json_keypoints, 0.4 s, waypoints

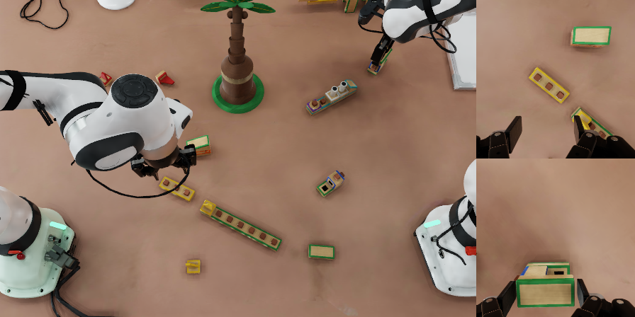R 528 -414 55, 0 -1 -100, 80 -60 0, 75. L 111 169 164, 0 -1 -100, 22 -97 1, 65. Camera -236 -6 1048, 40 2 -92, 0 -100 -2
{"right": {"points": [527.9, -413.7, 174.9, 490.2, -385.9, 54.7, 566.0, -442.8, 55.1]}, "left": {"points": [111.3, 170.2, 284.4, 120.4, 128.1, 164.6, 101.4, 210.7, 164.1]}}

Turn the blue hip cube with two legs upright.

{"right": {"points": [528.6, -414.7, 201.6, 491.3, -385.7, 81.6, 566.9, -442.5, 81.6]}, "left": {"points": [111.4, 170.5, 284.3, 120.4, 128.2, 164.7, 101.4, 210.6, 164.0]}}
